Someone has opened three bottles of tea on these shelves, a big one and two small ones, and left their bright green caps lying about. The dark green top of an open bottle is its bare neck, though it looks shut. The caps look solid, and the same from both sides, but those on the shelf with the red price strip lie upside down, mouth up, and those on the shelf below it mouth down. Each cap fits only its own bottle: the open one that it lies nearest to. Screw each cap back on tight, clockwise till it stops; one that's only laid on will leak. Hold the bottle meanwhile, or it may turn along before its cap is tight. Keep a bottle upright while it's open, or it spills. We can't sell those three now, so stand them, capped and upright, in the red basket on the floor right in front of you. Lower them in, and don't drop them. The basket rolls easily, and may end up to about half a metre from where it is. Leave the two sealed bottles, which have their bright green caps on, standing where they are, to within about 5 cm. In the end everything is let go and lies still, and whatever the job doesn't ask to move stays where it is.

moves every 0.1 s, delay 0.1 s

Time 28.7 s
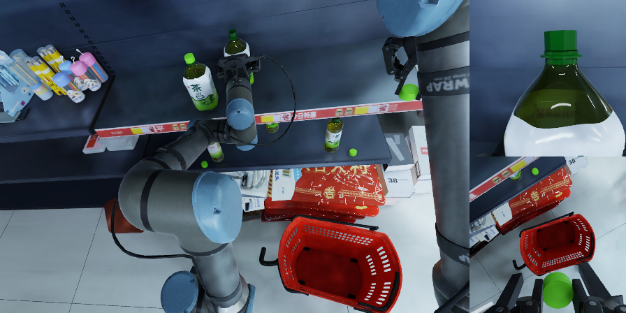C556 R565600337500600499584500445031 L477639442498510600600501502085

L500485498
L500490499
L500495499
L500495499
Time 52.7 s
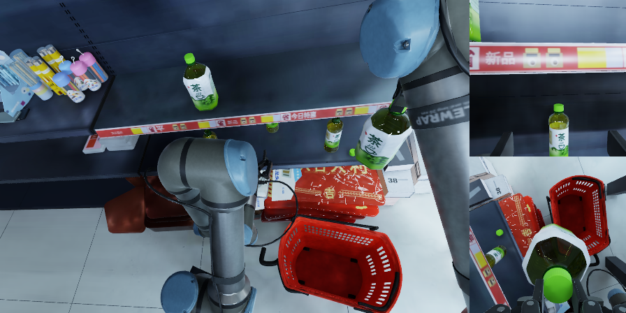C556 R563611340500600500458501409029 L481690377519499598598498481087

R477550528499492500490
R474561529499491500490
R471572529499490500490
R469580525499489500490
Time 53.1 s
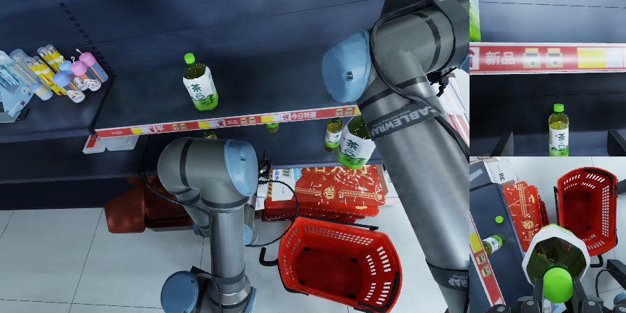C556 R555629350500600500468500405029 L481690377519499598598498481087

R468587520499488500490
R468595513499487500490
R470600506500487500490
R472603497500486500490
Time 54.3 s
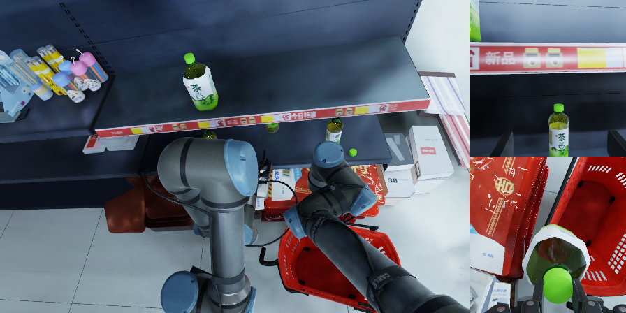C556 R532731336500600500518500402029 L481690377519499598598498481087

R510556444500489500490
R511547447499490500490
R513539452499492500490
R513531458499492500490
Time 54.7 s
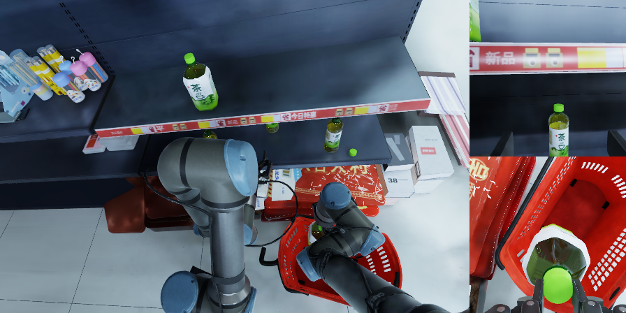C556 R536750316500600501531501405029 L481690377519499598598498481087

R511523465500494500490
R509516473500495499490
R505510483
R503505492
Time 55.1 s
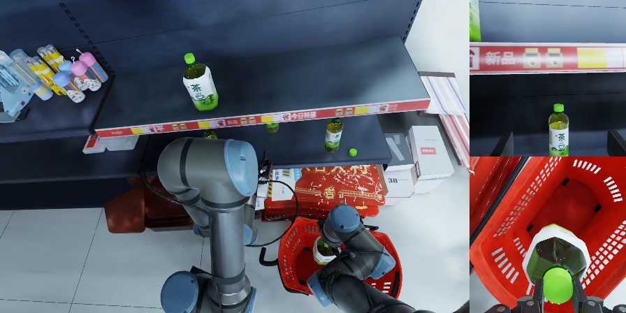C556 R539758304500600501538501408029 L481690377519499598598498481087

R501502497
R501502498
R501502498
R501502499
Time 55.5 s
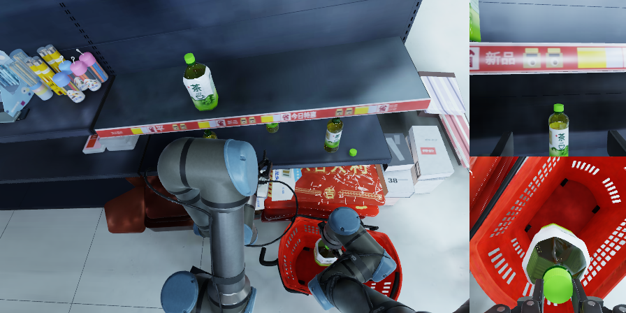C556 R539759303500600501539501408029 L481690377519499598598498481087

hold
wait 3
R500503501
R498512504500498500490
R496526507499496500490
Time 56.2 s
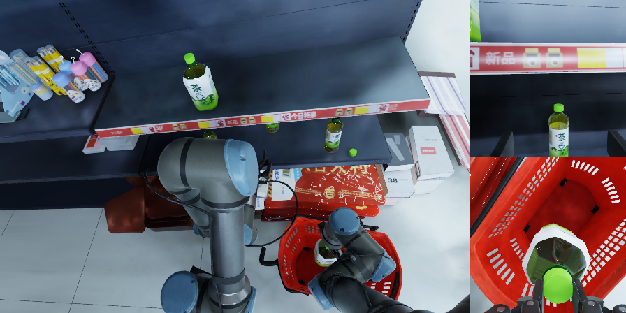C556 R539760303500600500539500408029 L481690377519499598598498481087

R495541511500494500490
R495555511500493501490
R497566508500492500490
R500575504499491500490
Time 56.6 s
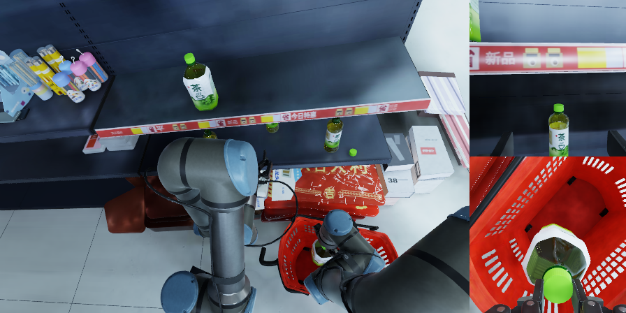C556 R538776307500600500546500411029 L481690377519499598598498481087

R503581497500490500490
R508584491500490500490
R512584483500490500490
R516580477499491500490
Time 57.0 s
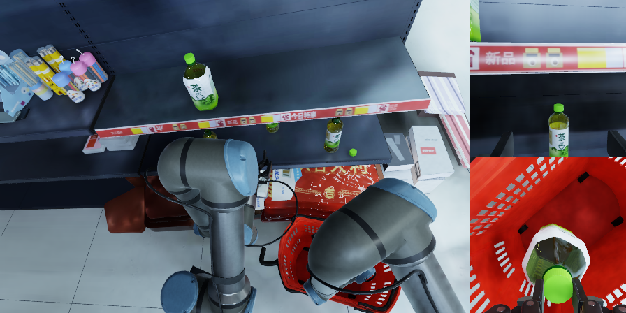C556 R539805305500600500557500418029 L481690377519499598598498481087

R518573472500491500490
R519563471500492500490
R518552472500493500490
R515538477500495500490
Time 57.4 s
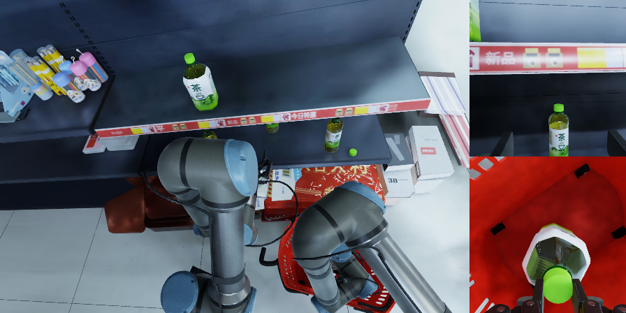C556 R546831296500600500565500424029 L481690377519499598598498481087

R510523485500497500490
R504510494
R501502499
hold
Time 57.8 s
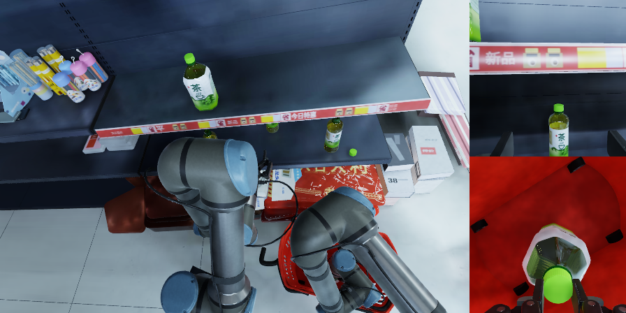C556 R549839291500600500568500427029 L481690377519499598598498481087

hold
hold
R500500500500500500528
R500500500500500500528
R500500500500500500528
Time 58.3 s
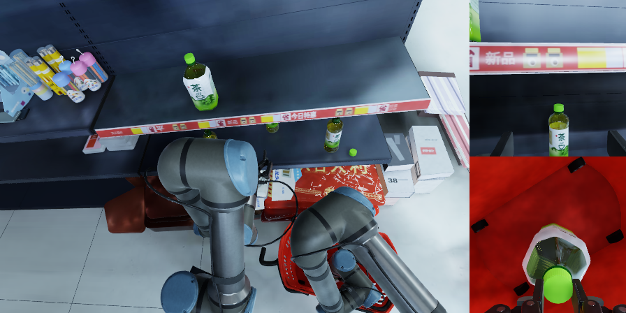C556 R549839291500600500568500427029 L481690377519499598598498481087

R500500499500500500520
R500500499500500500508
hold
hold
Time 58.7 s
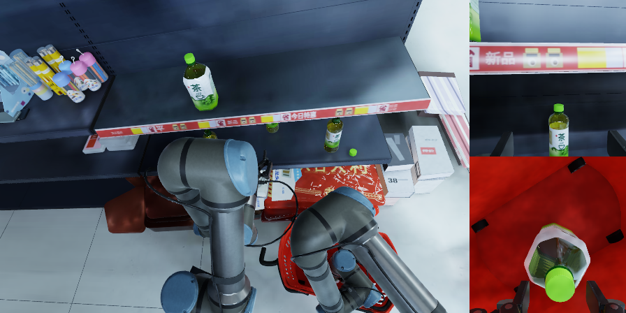C556 R549839291500600500568500427057 L481690377519499598598498481087

hold
R499498502499499500500
R496490507500496500500
R491479515500491500500
R487466522501485500500
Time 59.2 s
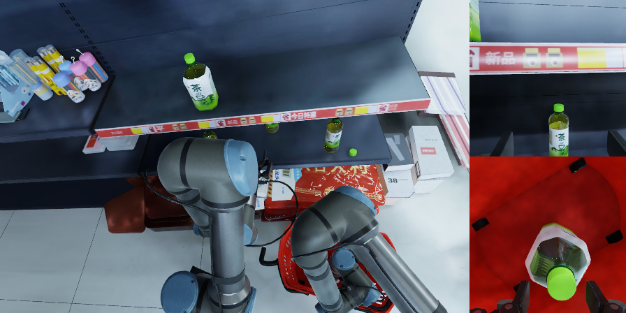C556 R548837292500600500570500429057 L481690377519499598598498481087

R483456526500481500500
R482446528500478500500
R482438527500475500500
R484430524501473500500
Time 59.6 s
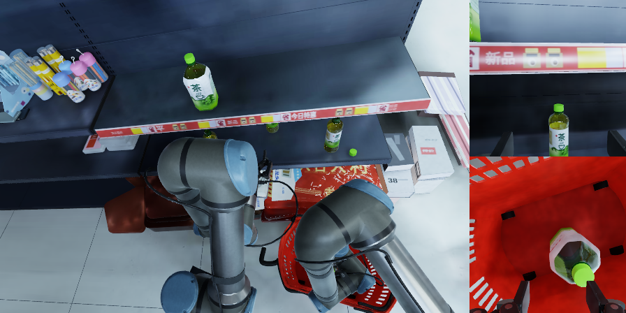C556 R543821301501600500585499448057 L481690377519499598598498481087

R486426519501472500500
R490424514500471500500
R493424509500471501500
R496426503500472501500
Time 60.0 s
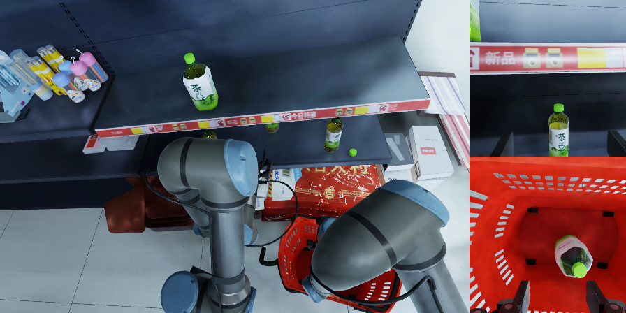C556 R538794307501600500598499482057 L481690377519499598598498481087

R500431498500474501500
R502438494500476500500
R504447492500479500500
R504457491501482500500
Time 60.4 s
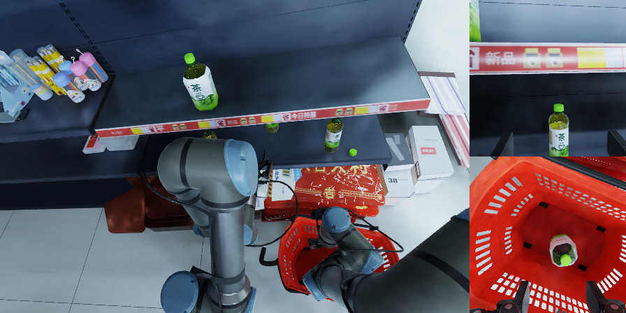C556 R538770306500600499599500515057 L481690377519499598598498481087

R504468492500487501500
R502480495500492501500
R501491498500497500500
R500497500
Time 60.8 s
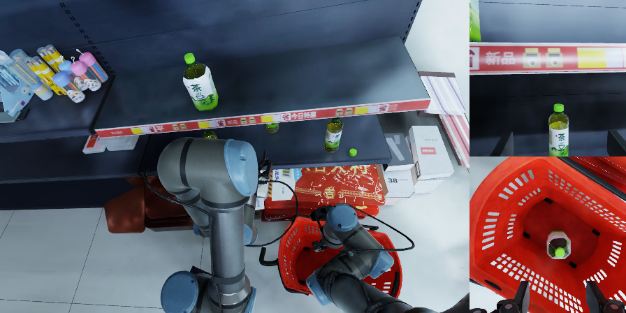C556 R540759303500600499596500530057 L481690377519499598598498481087

hold
hold
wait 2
R499499511502500502500
R500496542507503504500
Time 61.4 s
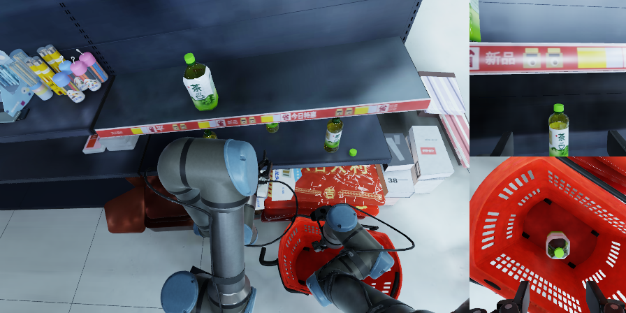C556 R540759303500600500595500530057 L481690377519499598598498481087

R505490585514506508500
R518484623520508509500
R539479645525509509500
R532486596517507505500
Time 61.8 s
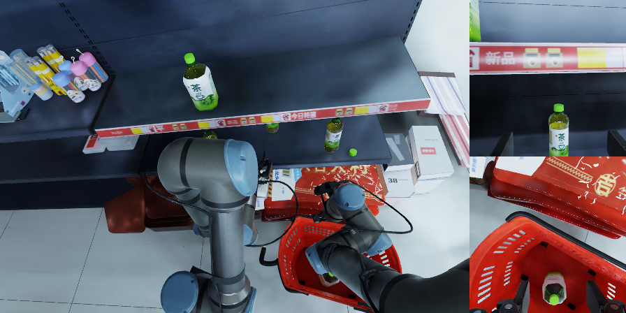C556 R543754336492598519597504523057 L481690377519499598598498481087

R548484594518508504500
R566480599521508502500
R560483587518507501500
R560485566515506500500
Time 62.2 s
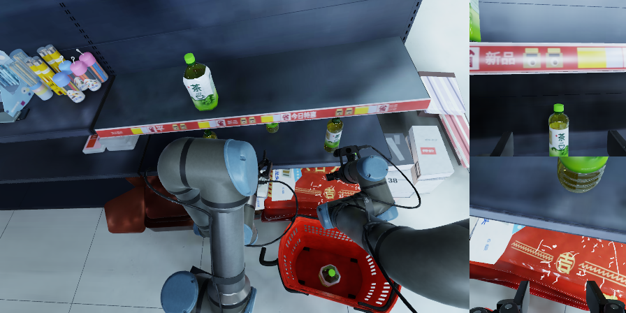C556 R559748370490590542599504515057 L481690377519499598598498481087

R559485556514506499500
R562485554514506499500
R528495521506502499500
R507499505
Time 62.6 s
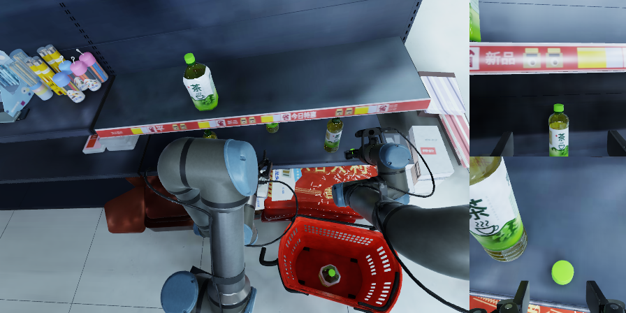C556 R582742393495580559600501507057 L481690377519499598598498481087

hold
hold
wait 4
R501513508
R500538523
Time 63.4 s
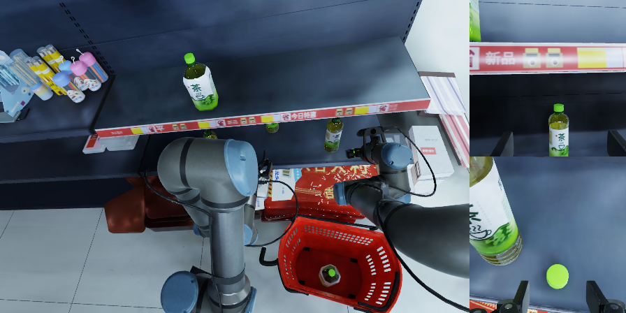C556 R583743394495580560600501508057 L481690377519499598598498481087

R500548528
R500532517
R500509504
hold
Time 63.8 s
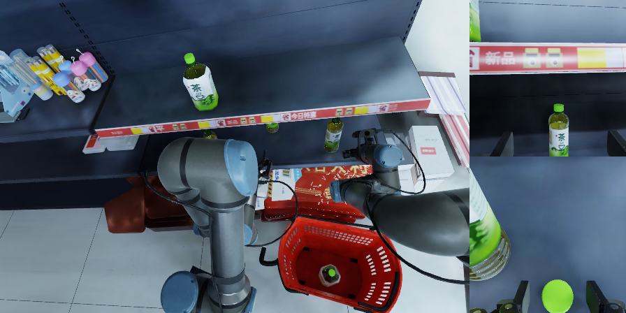C556 R583755402495580560600501508057 L481690377519499598598498481087

hold
hold
R500500500500500500460
R500499500500500500460
R500499500500500500460
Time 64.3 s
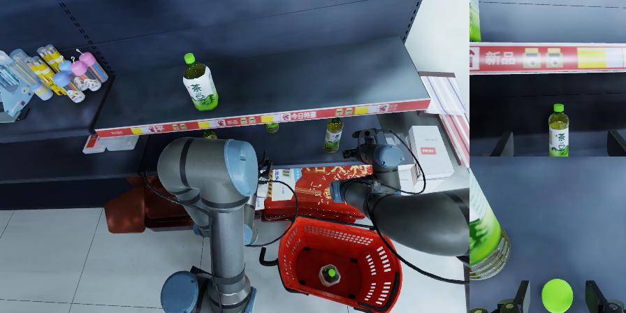C556 R583755401495580560600501508048 L481690377519499598598498481087

R500500500500500500460
R500500500500500500471
R500500500500500500471
R500495500500500500471
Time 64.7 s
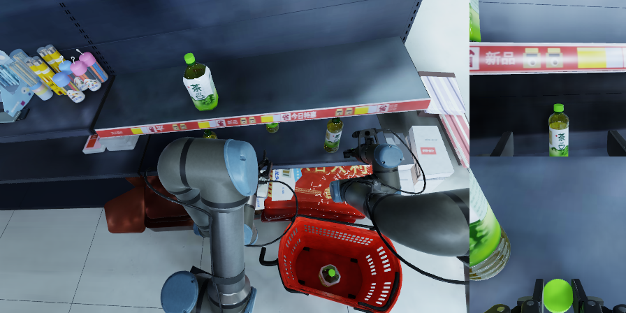C556 R583755401495580560600501508029 L481690377519499598598498481087

R500491500
R500487500
R500486500
R500491500
R500496500
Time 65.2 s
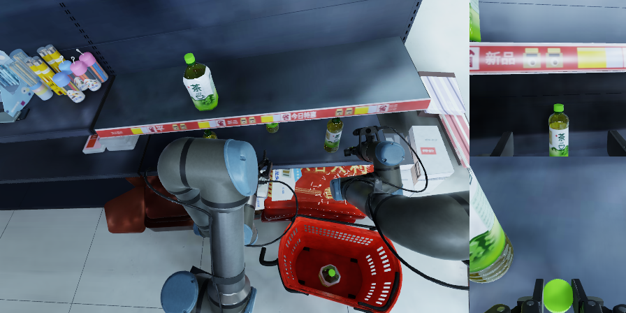C556 R583751401495580560600501508029 L481690377519499598598498481087

hold
hold
R496490494
R489468479500500499490
R480442459
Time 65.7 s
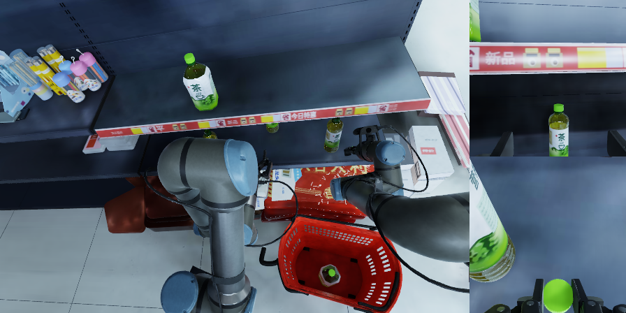C556 R582748400495580560600501508029 L481690377519499598598498481087

R477429445500500498490
R480435443500499498490
R488457457
R495481479
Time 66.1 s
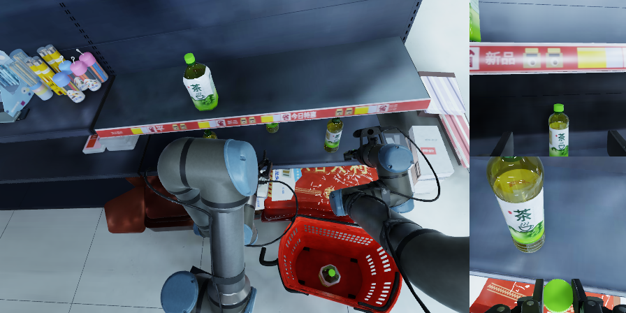C556 R576727383496580560600499508029 L481690377519499598598498481087

R498496495
hold
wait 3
R499494499
R496477495
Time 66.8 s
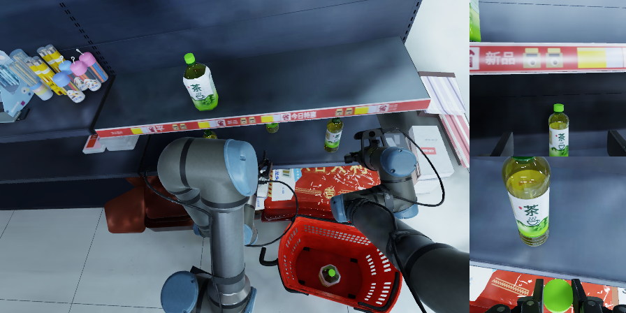C556 R574723378496580560600498509029 L481690377519499598598498481087

R493452488501500500490
R490431480502499500490
R489418470502499501490
R489411460502498501490
